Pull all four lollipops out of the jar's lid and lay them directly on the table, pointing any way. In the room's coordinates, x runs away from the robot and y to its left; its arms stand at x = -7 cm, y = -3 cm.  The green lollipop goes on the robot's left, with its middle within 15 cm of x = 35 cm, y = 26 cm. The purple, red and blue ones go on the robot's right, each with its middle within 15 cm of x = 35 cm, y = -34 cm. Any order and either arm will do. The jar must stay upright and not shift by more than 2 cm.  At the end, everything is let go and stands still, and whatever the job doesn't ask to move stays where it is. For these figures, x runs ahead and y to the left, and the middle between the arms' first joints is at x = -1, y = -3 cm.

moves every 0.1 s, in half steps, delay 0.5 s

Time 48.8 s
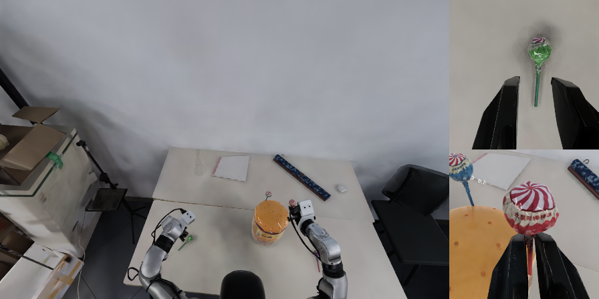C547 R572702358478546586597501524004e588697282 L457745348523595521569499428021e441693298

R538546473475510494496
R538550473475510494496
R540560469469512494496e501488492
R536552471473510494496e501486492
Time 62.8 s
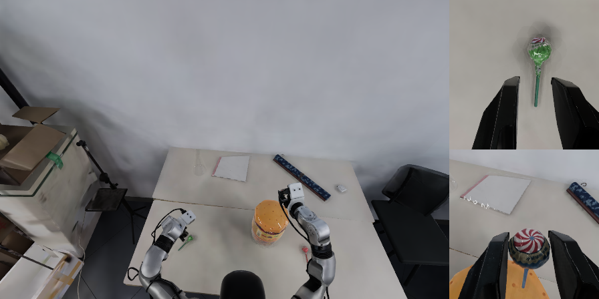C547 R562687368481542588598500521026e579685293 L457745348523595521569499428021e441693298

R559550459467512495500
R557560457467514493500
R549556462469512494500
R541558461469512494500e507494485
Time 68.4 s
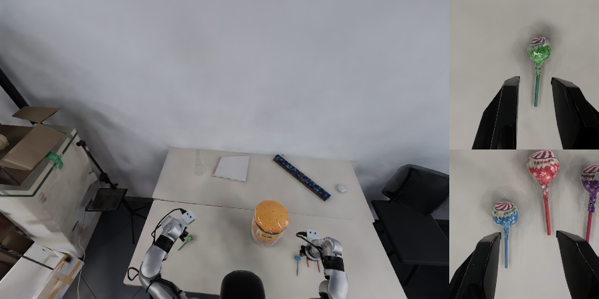C547 R594747325505597523598499481038e588698281 L457745348524595521569499428021e441693298

R496492502
R494494500
R496494500
R496496500
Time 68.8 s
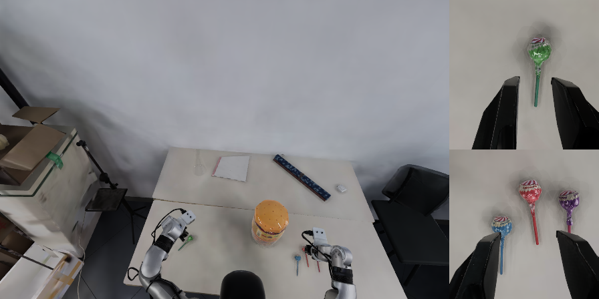C547 R595740327507593536598500482038e590699275 L457745348524595521569499428021e441693298

R496498500
R496498498
R496498498
R496498498
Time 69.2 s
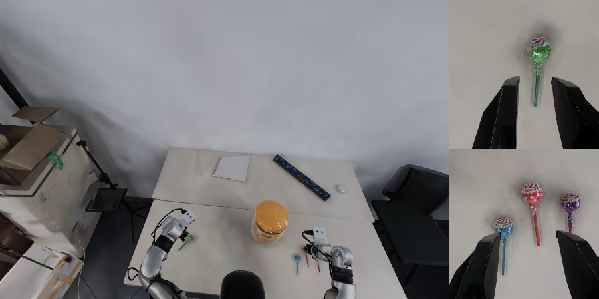C547 R595739328506593537598500482038e590699275 L457745348524595521569499428021e441693298

R496498498
R496500498
R496500498
R496500498
R496500498e502492496
R494502500e502490496
R494502500e502490496
R494500500e502490496
R496500500e502490496
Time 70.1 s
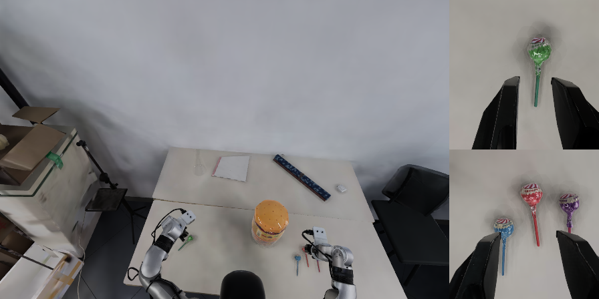C547 R596739328507592538598500482038e590699275 L457745348524595521569499428021e441693298

R496500498
R496500498
R496498498
R496498500
R496498500
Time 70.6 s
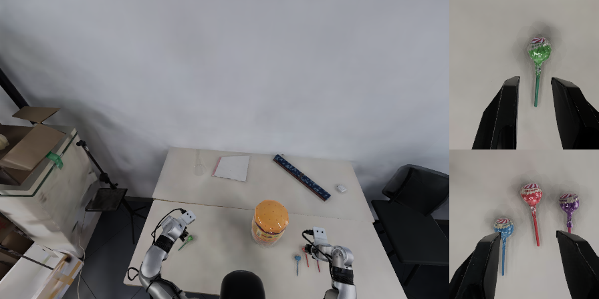C547 R595739328507592538598500482038e590699275 L457745348524595521569498428021e441693298

R496498500
R496498500
R496498500
R496498500
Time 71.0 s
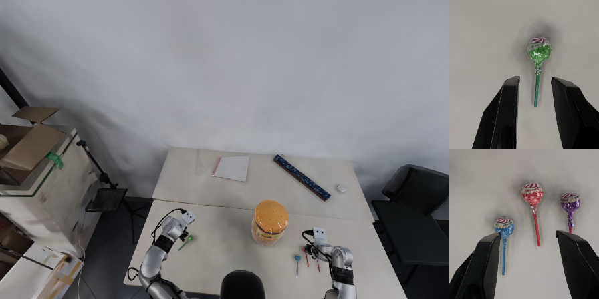C547 R595739327506592538598501482038e590699275 L457745348524595521569498428021e441693298

R496498500
R496498500
R496498500
R496498500
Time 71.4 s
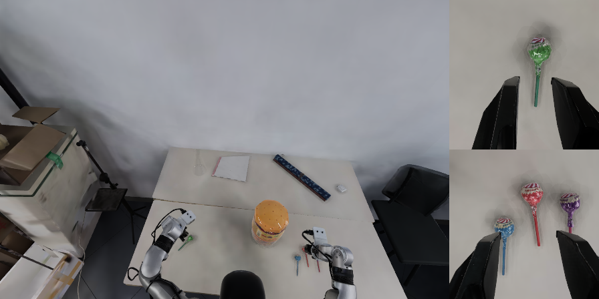C547 R595739328506592538598501482038e590699275 L457745348524595521569498428021e441693298

R496498500
R496498500
R496498500
R496498500
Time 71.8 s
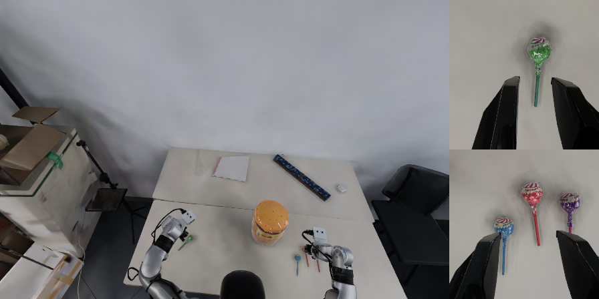C547 R595739327506592538598501482038e590699275 L457745348524595521569498428021e441693298

done
